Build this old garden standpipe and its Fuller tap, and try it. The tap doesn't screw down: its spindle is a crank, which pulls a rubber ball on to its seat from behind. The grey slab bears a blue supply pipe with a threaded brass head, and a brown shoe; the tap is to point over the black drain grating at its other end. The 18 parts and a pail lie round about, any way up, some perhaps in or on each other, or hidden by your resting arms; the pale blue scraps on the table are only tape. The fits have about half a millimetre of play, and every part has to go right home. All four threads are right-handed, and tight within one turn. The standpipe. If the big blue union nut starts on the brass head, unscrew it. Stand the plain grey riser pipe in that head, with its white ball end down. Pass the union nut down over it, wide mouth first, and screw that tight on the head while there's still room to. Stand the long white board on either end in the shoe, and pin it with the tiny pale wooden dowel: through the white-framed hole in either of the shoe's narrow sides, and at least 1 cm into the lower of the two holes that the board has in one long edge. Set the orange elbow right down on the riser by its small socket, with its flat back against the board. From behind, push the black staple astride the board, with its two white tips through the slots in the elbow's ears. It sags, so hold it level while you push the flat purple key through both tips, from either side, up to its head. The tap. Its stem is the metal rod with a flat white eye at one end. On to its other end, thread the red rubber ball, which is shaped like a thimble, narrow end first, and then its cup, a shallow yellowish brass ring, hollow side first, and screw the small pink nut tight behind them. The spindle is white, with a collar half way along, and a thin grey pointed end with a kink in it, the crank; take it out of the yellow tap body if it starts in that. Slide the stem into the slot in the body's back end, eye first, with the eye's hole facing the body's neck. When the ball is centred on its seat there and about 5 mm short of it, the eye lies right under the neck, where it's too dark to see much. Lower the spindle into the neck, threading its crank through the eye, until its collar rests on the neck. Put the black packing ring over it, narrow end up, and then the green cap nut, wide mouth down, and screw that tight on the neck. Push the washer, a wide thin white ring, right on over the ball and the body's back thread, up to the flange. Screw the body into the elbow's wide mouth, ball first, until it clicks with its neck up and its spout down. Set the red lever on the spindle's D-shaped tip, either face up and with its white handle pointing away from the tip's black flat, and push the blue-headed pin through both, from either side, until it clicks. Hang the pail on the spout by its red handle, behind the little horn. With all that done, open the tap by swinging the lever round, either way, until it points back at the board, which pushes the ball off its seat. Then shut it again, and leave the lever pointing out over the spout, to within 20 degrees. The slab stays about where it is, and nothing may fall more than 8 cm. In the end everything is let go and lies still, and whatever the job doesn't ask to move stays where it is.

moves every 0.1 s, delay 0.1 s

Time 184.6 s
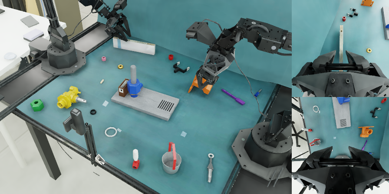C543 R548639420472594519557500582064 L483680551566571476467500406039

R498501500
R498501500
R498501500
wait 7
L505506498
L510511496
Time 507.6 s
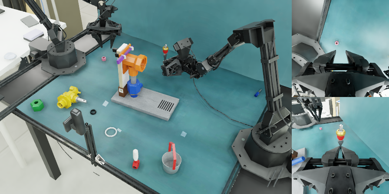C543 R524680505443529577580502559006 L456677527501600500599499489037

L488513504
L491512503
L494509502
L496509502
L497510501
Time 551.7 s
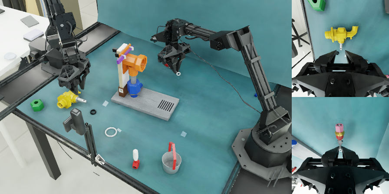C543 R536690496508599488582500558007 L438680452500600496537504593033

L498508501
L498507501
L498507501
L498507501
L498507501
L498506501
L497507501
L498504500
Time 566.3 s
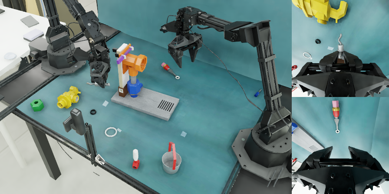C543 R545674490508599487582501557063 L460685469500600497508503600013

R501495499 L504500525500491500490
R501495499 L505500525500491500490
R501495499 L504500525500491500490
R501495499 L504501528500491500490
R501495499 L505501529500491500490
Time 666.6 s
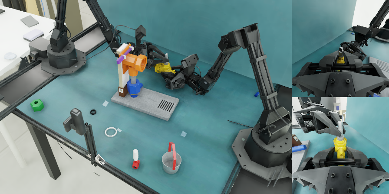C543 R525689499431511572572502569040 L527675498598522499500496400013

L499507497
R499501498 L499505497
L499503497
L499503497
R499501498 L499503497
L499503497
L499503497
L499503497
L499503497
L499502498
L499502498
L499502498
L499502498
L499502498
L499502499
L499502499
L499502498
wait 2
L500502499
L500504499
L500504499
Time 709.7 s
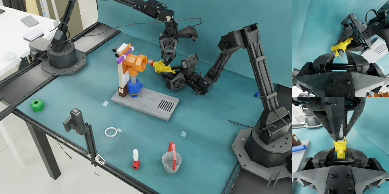C543 R525689499431511572572502569040 L526679498501600500503500400037

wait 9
L499488500
L499476500
L500467501
L503459500
L502456502499500496500
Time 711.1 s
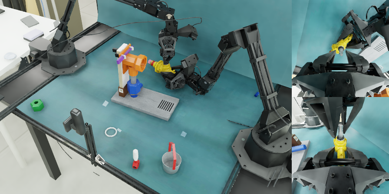C543 R525689499431511572572502569040 L525675498497600501503501400037

L500458504499500496500
L499463506499500496500
L498465507499500496500
L493461513500500496500
L488455516500500496505
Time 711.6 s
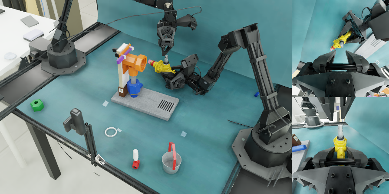C543 R525689499431511572572502569040 L522664500497600500503500400037

L479452520500499496506
L472453521500499497500
L473463516
L477472510
L471480503
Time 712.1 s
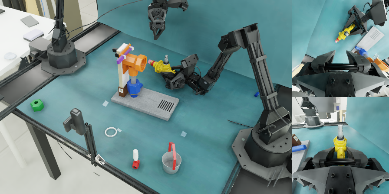C543 R525689499431511572572502569040 L513650506499600500504500400043

L464481498500499498500
L472485498
L472489492
L467494488
L464495486
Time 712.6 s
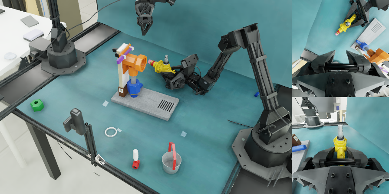C543 R525689499431511572572502569040 L499645505500600500506500400043

L467495486500500499505
L471497488500500499505
L472498489
L473498490
L475498490500500500500
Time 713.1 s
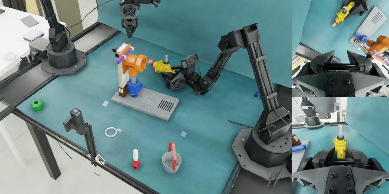C543 R525689499431511572572502569040 L486644500501600500506500400048

L477498491
L477499491
L477500491
L476500490500500500500
L474500489
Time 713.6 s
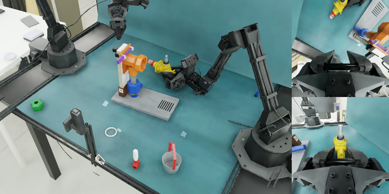C543 R525689499431511572572502569040 L476644496501600500507500400048

L474500489500500500505
L474500490500500500505
L476501491
L478501491
L477501491
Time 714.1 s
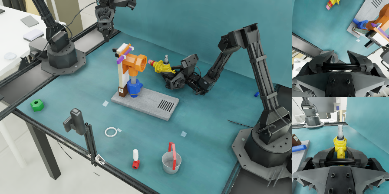C543 R525689499431511572572502569040 L465643491502600499508499400052

L476501491501500501500
L477501491
L481502492
L484502494
L489502496
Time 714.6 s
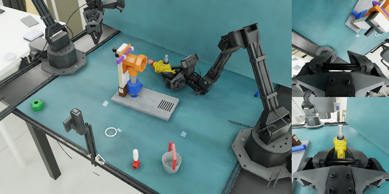C543 R525689499431511572572502569040 L454643487502600499509499400052

L491502497
L493502498
L493502498
L493502497
L492502498
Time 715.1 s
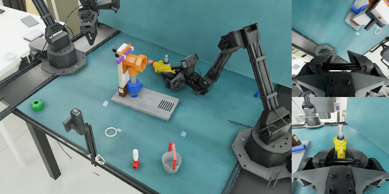C543 R525689499431511572572502569040 L451643486502600499509499400052

L493502498
L496503499
L499503500
L501502500
L501502501
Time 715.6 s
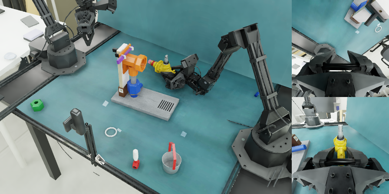C543 R525689499431511572572502569040 L449643485502600499509499400052

L501502501
L501502501
L501502500
L501502500
L501502501
L501502501
L501502501
L501502501
L501502501
L493502497502499501500
L486502494
L478502491501500501505
L475501491501501501505
L474501490
L474502490
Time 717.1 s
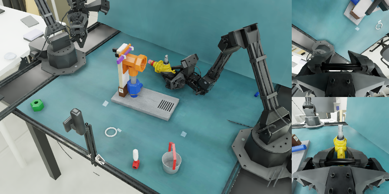C543 R525689499431511572572502569040 L440643482501600499510499401057

L476502490501500500500
L478502491
L479502492
L478502491
L476502491
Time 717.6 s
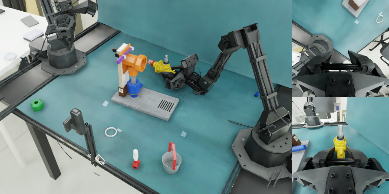C543 R525689499431511572572502569040 L430643477501600498511498401057

L475502490
L475502491
L476503491502500501500
L477503491502500501505
L479502491502500500505
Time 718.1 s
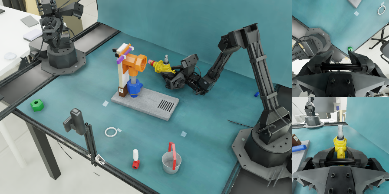C543 R525689499431511572572502569040 L419643474501600498512498401058

L478502490
L477501489
L473501486
L471500485
L467501483501500500500
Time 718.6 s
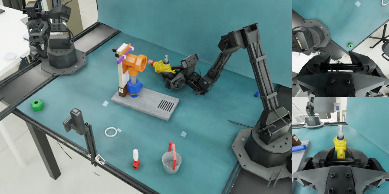C543 R525689499431511572572502569040 L407644470500600499513499401061

L464501481
L462501480
L465506479
L467510478500500500500
L476515480
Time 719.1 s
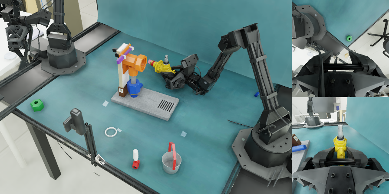C543 R525689499431511572572502569040 L392646463500600500514500401061

L483516482
L493524481
L499532480
L502535482501499500500
L509537485
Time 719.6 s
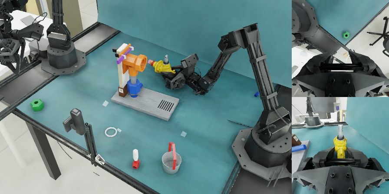C543 R525689499431511572572502569040 L387656454499600498514498401061

L513539487
L511529491
L509522494
L507519495
L510524494
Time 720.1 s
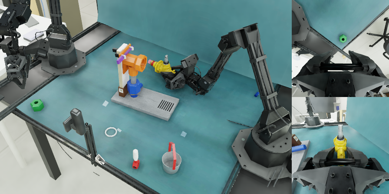C543 R525689499431511572572502569040 L391667450499600498514498401061

L511527494
L510525494
L508523497
L506520498
L504516499
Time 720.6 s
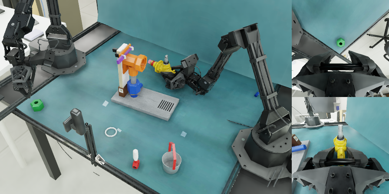C543 R525689499431511572572502569040 L394676447499600498515498401061

L503513501
L503513501
L503513502
L502512501
L502512502
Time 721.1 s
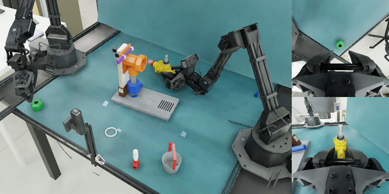C543 R525689499431511572572502569040 L394680447499600498515498401061

L502510502
L502506502
L502504502
L503504502
L502503502
L502503502
L502503502
L502503502
L502503502
L502503502
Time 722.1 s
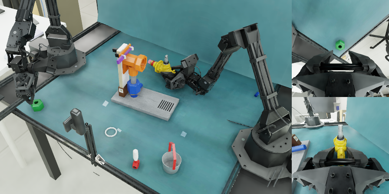C543 R525689499431511572572502569040 L394682447499600499515499401061

L502502501
L501502501
hold
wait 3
L501509501
L501516501
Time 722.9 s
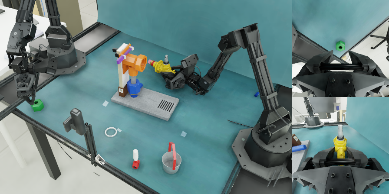C543 R525689499431511572572502569040 L395683447500600500514500401061

L501516500
L501514500
L501512500
L500511501
L500510500
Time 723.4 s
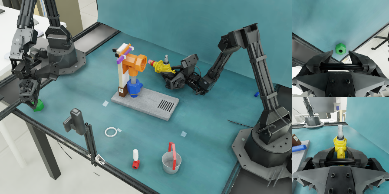C543 R525689499431511572572502569040 L395689447500600500514500401061

L500509500
L500508500
L500508500
L500506500
L500504500
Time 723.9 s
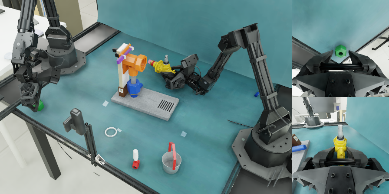C543 R525689499431511572572502569040 L395694447500600500514500401061

hold
hold
hold
L500499500500499500494
L500499500500499500494
L500499500500499500489
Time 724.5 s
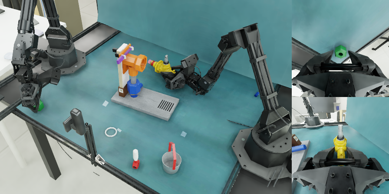C543 R525689499431511572572502569040 L395694447500600500514500401056

L500499500500499500489
L500499500500499500489
L500499500500500500489
L500499500500500500489
L500499500500500500489
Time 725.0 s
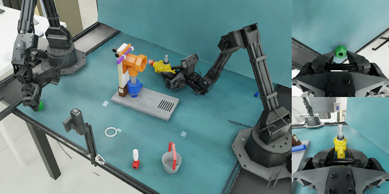C543 R525689499431511572572502569040 L395694447500600500514500401042

L500499500500500500494
L500499500500500500494
L500499500500500500494
L500499500500500500504
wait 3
L500492500
L500484499
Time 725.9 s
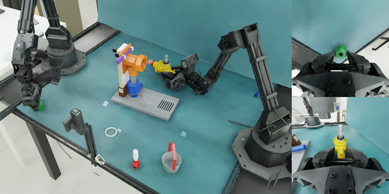C543 R525689499431511572572502569040 L395694448500600501514501401041

L504477501499496500500
L507473501498493500500
L515470507497486500500
L522468512497482500500
L523474515498483500500
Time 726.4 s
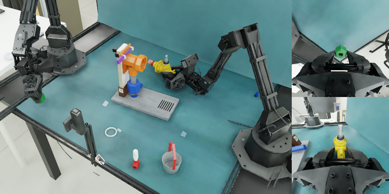C543 R525689499431511572572502569040 L399684451500600500525500403041

L519481514499486500500
L517485514500488500500
L517485514500488501500
L517485514500487501500
L517485514500487500500
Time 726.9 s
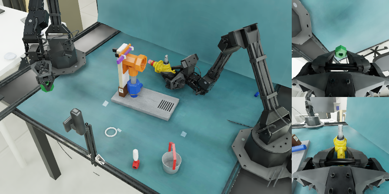C543 R525689499431511572572502569040 L409675458500600500547500412041

L515486513500488500500
L515487512499489500500
L515487512499489500500
L516487512500489500500
L517486513500488501500
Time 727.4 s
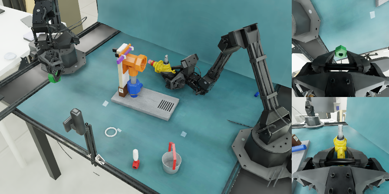C543 R525689499431511572572502569040 L416669464500600499562499421041

L518486513500487501500
L518485512499487500500
L516485511499488500500
L522480514499484500500
L528474517499480500500
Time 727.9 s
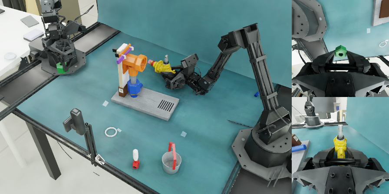C543 R525689499431511572572502569040 L423663471500600499574500433041

L533471519499478500500
L534471520499478500500
L530477515498482500500
L525482511498485500500
L526485509499486500500
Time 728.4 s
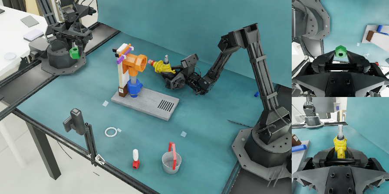C543 R525689499431511572572502569040 L436653480500600499592500460041

L530484510499485500500
L536486511499483500500
L539489512499482500500
L532492508499486500500
L533495506499486500500
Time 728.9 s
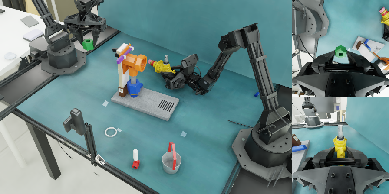C543 R525689499431511572572502569040 L449648486500600498599499484041

L537496506499485500500
L537498505499486500500
L532499504499487499500
L535501502499486499500
L540503502499483499500
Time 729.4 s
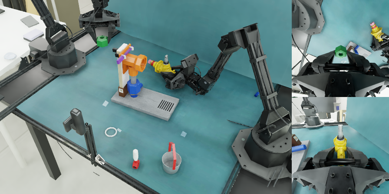C543 R525689499431511572572502569040 L463647490500600498600500507041

L534503502499486500500
L534502502499487499500
L537503502499486499500
L536503502499486499500
L533503502499487499500
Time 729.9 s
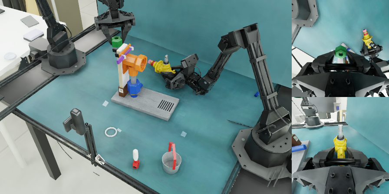C543 R525689499431511572572502569040 L477649492500600498596500530041

L529502501499488499500
L528501501499489499500
L529501502499489499500
L531502502499488498500
L531502502499487498500
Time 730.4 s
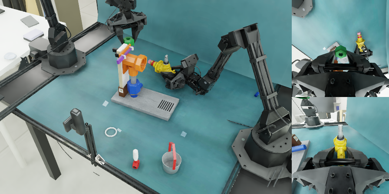C543 R525689499431511572572502569040 L488651494500600498589501546041

L532502502499487498500
L531501502499489498500
L529502503499489499500
L528501502499489499500
L528501502499489499500
